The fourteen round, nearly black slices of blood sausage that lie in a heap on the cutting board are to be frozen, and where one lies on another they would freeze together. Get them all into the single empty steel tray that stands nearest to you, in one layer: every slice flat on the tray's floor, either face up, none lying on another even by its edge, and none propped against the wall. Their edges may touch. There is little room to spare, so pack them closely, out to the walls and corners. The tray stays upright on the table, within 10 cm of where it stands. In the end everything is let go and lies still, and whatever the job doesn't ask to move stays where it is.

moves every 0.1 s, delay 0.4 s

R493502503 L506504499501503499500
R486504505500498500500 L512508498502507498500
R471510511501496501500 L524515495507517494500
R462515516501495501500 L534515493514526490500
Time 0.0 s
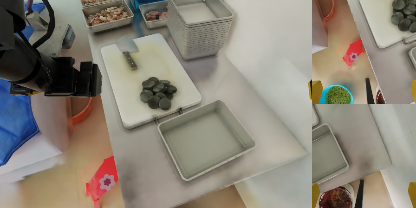C554 R594577310502590545600500496093 L457573315502588547600499498093

R449519522503493501500 L546515492523538485500
R442518528505492501500 L553513496531546483500
R437521532507490502468 L554511500535548482500
R436524536508490502468 L554506502538547483500
R436528538509489503484 L551500503537540485500
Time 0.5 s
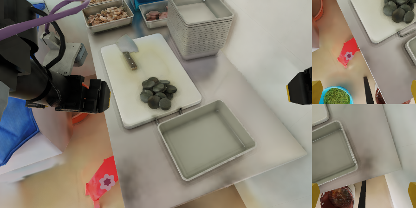C554 R581582314495590543600502507093 L463584311516586547598492481093

R436529539510488503500 L547496501536534487500
R435528539511488503500 L538490500530526490500
R434528539511488503500 L531487500524520492500
R438526537511490503500 L522484501517513494500
R443525535510492503500 L516485500512509495500
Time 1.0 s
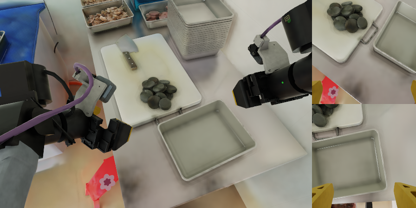C554 R554594323484588544596503529062 L479597309555564554577487437093

R453520530509495503500 L512486498508507496500
R460516526508496503500 L510488497506506496500
R471509520507498503500 L510490496504506496500
R478505517506500502500 L510491496504505497500
R486500513505501502500 L508492496503505497500
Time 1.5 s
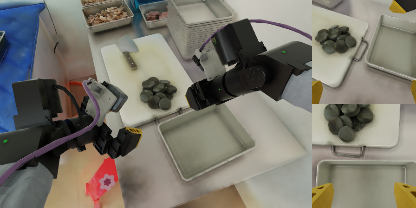C554 R530607334474585546589503546062 L484596310564552557568496427093

R491498510504502501500 L505494497503503498500
R494496508504502501500 L502498498
R495496507504502501500
R495496506503501501500
R496497506503501501500
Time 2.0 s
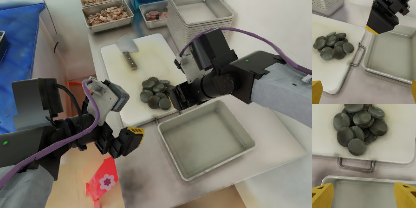C554 R523611338471583548587502548062 L486593309568548555565497424093

R496498505 L499502500
R497498504
R498499502
R499498501
R500498501
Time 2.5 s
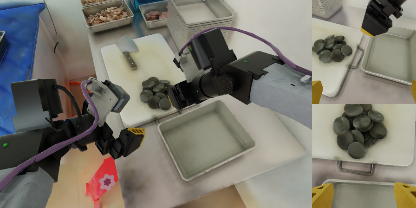C554 R522610339471582550588501548062 L487593309569547555564497423093

R500498501
hold
hold
hold
hold
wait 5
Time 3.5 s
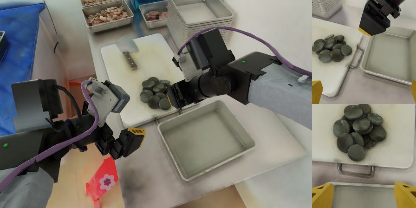C554 R521610340471581551588501547062 L487593309569547555564497423093

R497504503
R494507506502500501500
R488515513505500501500
R482521517507500502500
R477531520509500502500
R476540519509501501500
R481541516508501501500
R485536513507502501500
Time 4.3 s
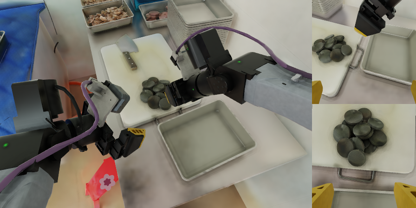C554 R518611343470578555588501548062 L487593309569547555564497423093

R493526508504502501500
R497520504
R500515500
R502514497
R503514495
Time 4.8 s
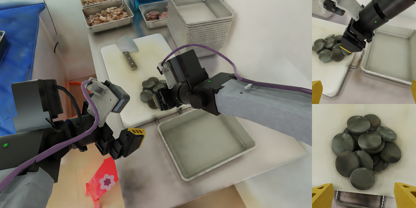C554 R510624350469574560588498548062 L487593309568548555564497423093

R504514494498501498500
R504515493497501497500
R504513494497501498500
R502508496
R502505498
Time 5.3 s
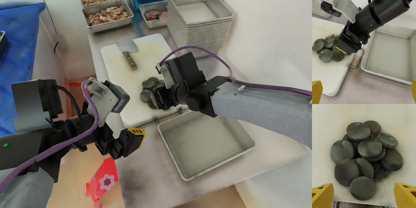C554 R510625351468571562588498547062 L487593309568548555564497423093

hold
hold
hold
R499504502500500499495
R498509503501500498495
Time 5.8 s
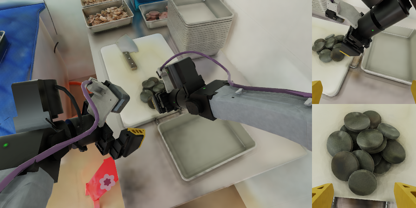C554 R510628350470573561588497547062 L487593309568548555564497423093

R496515504
R495518505501499498500
R496517504500499498500
R498516503
R499511502500499498500
R499508501500499498500
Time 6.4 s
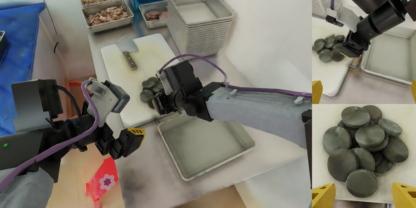C554 R510633350472575560589496546057 L487593309568548555564497423093

R499506500
R499505500
R499502501
hold
hold
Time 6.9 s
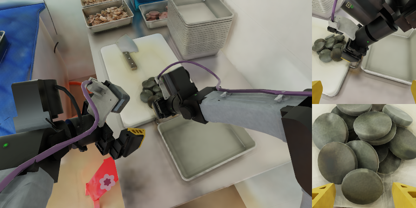C554 R510639350474577559589495546057 L487593309568548555564497423093

hold
R499500500500499499481
R499501500500499499481
R499493501501499500490
R498485502503499501495
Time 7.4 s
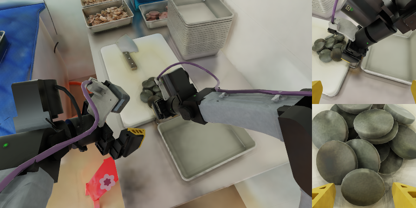C554 R510639351474576559589495546057 L487593309568548555564497423093

R498467503506499504495
R497448504509499506495
R513438505507505502505
R528429505504510497500
R545441501496515489500
R555455497490518483500
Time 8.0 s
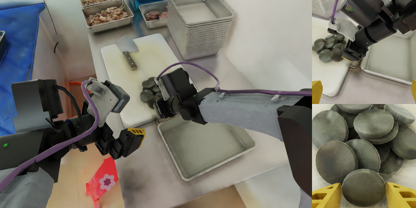C554 R510639351474576559589495546044 L487593309568548555564497423093

R568472487485521478500
R575482476481521474500
R581485467479521471500
R585485462478521469500
R577497464484517475500
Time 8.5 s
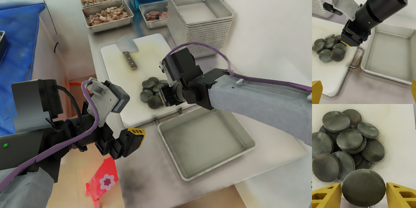C554 R520624353491580560592485535044 L487593309568548555564497423093

R567509468489513481500
R549516474495509489500
R535510480501506495500
R521494491506504500500
R512483501510503503500
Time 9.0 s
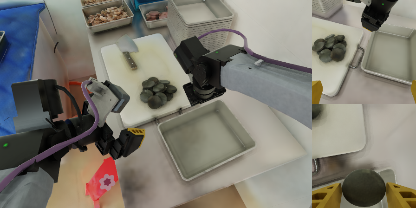C554 R545625344526587542590463522044 L487593309568548555564497423093

R508478505510503503500
R508479503507502502500
R509481501505502501500
R509481500504502500500
R509481499504502500500
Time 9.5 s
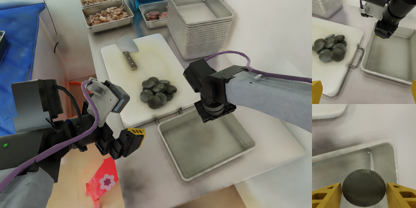C554 R552633338531587538589459520044 L487593309568548555564497423093

R509480498504502500500
R508483498503502500500
R506489498
R504498497
R503503496497500499500
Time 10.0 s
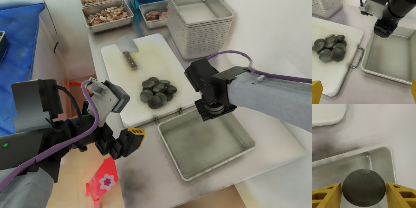C554 R553631339531586541590459518044 L487593309568548555564497423093

R502503496
R501502497
R500502498
hold
hold
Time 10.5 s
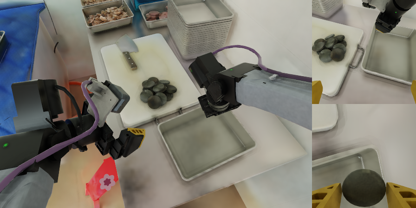C554 R554628339531585543590459516044 L487593309568548555564497423093

R499501501
R498501501
R498501501
hold
hold
hold
R498501501
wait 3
R500508502499501500500
R501515503498501499500
R502527504495502498500
R503536504494502497500
R502536505494502497500
R500530506497502498500
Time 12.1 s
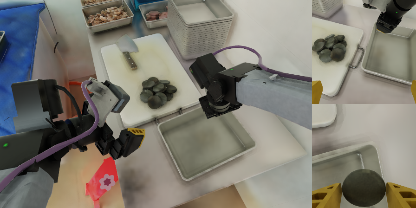C554 R555629338532585541590459517044 L487593309568548555564497423093

R498521507
R498515509501501501500
R498509508
R499507507
R498505506
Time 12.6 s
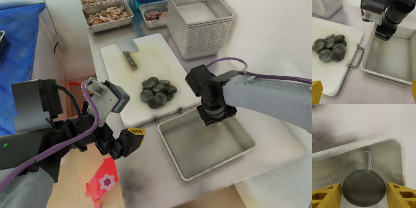C554 R556641337537587532587456520044 L487593309568548555564497423093

R498504506
R498504505
R498504505
R498503504
R499502504
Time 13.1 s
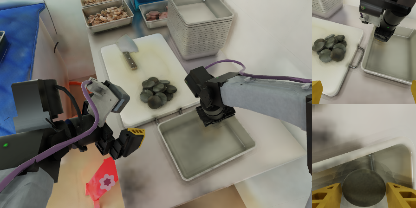C554 R556642338537588532588456520044 L487593309568548555564497423093

R500500503
R500500502
hold
hold
hold
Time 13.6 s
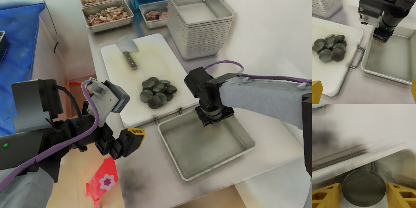C554 R556643339536587532588457519044 L487593309568548555564497423093

hold
R500498503502501499500
R501497506504501499500
R501496508506501498500
R502495509506501498500
R503496507505501497500
R504496504504501497500
R504496503503501497514
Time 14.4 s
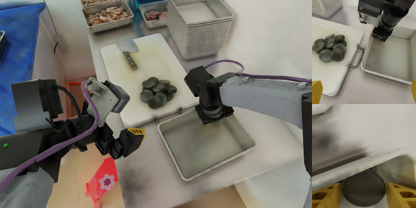C554 R555643341535587534588457518044 L487593309568548555564497423093

R504497503503501497500
R502491501503501497500
R500485500504500498491
R498472497506499499491
R498459494507499500495
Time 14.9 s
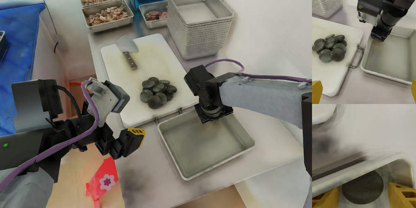C554 R555643342535586536589457517057 L487593309568548555564497423093

R485447497504486500514
R472439499500474499514
R458447504493457496507
R448461505487445493500
R444476502484437490500
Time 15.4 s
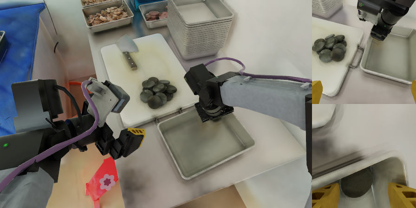C554 R554638343535585540588456516055 L487593309568548555564497423093

R442488501483433487500
R440503498483431485500
R440510495484429484500
R441510491487429485500
R441506490491429487500
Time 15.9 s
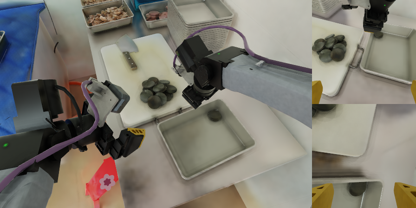C554 R535619351513585551563454563062 L487593309568548555564497423093

R445504488494433490500
R449506486495437491500
R458510484495446493500
R465514483495454494500
R477518481494468495500
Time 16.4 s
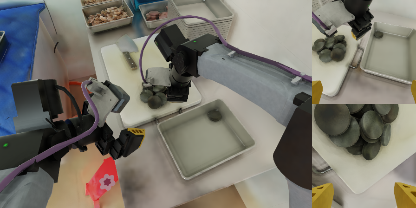C554 R511620355488590543484456588062 L487593309568548555564497423093

R486520482493479496500
R491515483493487497500
R493510485494491499500
R493506486495493500500
R494504486495493500500
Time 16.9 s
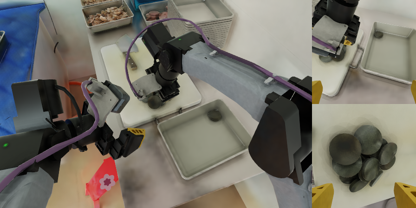C554 R502624355479592534448460575062 L487593309568548555564497423093

R494504486495494500500
R494504486495494500500
R495504488496495500500
R496503492497497500500
R499502495
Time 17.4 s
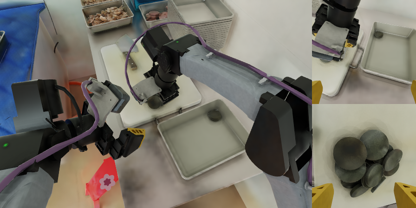C554 R502626354479592533445461574062 L487593309568548555564497423093

R501502498
hold
hold
hold
R498506502499504502500
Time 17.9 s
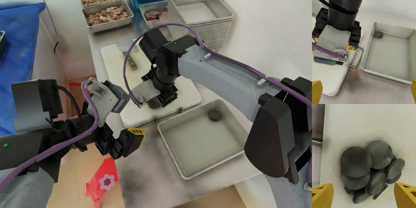C554 R500626351477593529442463573062 L487593309568548555564497423093

R495511503498508505500
R493519504497511507500
R491526506496514508500
R493529506496512506500
R494529505497510504500
R496523504498507503500
R497519504498505502500
R497514504499504502500
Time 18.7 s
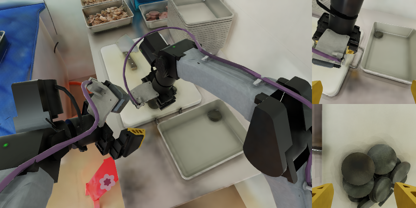C554 R499631351476593527450464579062 L487593309568548555564497423093

R498513503499504502500
R498508504500503502500
R498505504501503502500
R498505504501503502500
R498505504501503502500
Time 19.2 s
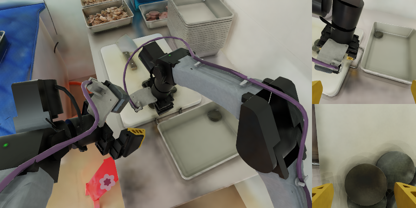C554 R499638351477594524453468582062 L487593309568548555564497423093

R499505504501503502500
R499505503501503502500
R499505502
R499502502
R499499503
R500499502
